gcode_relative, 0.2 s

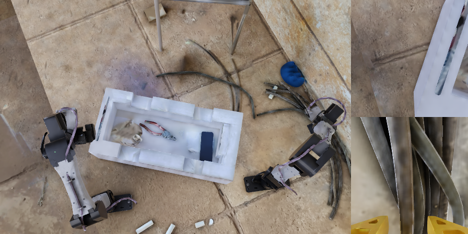R 200 -649 37, 7 -40 -91, 20 -89 41, 28. L 275 398 312, 46 -1 -89, -1 -100 0, 94. Camera -56 59 1511, 27 -3 -96, -14 -99 -1

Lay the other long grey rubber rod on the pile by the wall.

T1 G91 G1 X-1.2 Y3.4 Z6.3 A0.0 B0.0 C0.0 S28.0
